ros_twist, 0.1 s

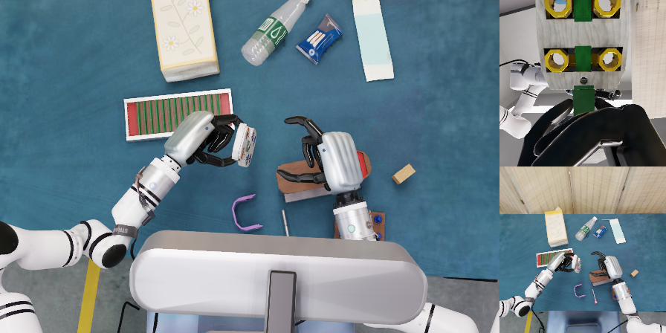R 414 -58 240, 16 98 -15, 92 -10 37, 85, tips -30 84 132, -40 152 140, -43 79 92, -54 79 74, -68 84 61. L 420 20 222, -19 -98 6, 97 -18 17, 21, tips 29 97 115, 53 118 134, 49 78 87, 63 78 74, 72 83 55. Camera 209 1 1117, 19 1 -98, 3 -100 0

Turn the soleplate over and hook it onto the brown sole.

right_twist: {linear: {x: 0.002, y: 0.036, z: -0.108}, angular: {x: 0.73, y: 0.24, z: 0.03}}
right_gripper: {position: 0.090}
right_thumb: {thumb_x: 0.000, thumb_y: 0.000, thumb_z: 0.000}
right_index: {index_x: 0.000, index_y: 0.000, index_z: 0.000}
right_middle: {middle_x: 0.000, middle_y: 0.000, middle_z: 0.000}
right_ring: {ring_x: 0.000, ring_y: 0.000, ring_z: 0.000}
right_little: {little_x: 0.000, little_y: 0.000, little_z: 0.000}
left_twist: {linear: {x: 0.000, y: 0.000, z: 0.000}, angular: {x: 0.00, y: 0.00, z: 0.00}}
left_gripper: {position: 0.000}
left_thumb: {thumb_x: 0.000, thumb_y: 0.000, thumb_z: 0.000}
left_index: {index_x: 0.000, index_y: 0.000, index_z: 0.000}
left_middle: {middle_x: 0.000, middle_y: 0.000, middle_z: 0.000}
left_ring: {ring_x: 0.000, ring_y: 0.000, ring_z: 0.000}
left_little: {little_x: 0.000, little_y: 0.000, little_z: 0.000}
